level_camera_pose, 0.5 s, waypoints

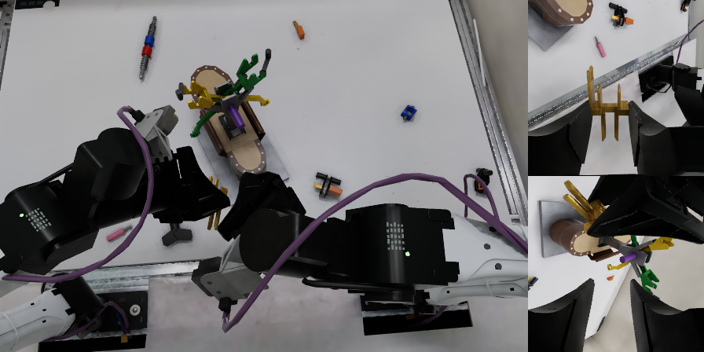R -24 532 165, -63 63 45, -44 -77 46, 38. L -86 585 171, 63 64 43, 76 -64 -15, 39. Camera 804, -1 94 33, 100 1 0
R494633291437563545456423546038 L478646293563564543576436485039

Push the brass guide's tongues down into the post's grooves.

R491633276435564542433426509039 L481640292570558541569430482000
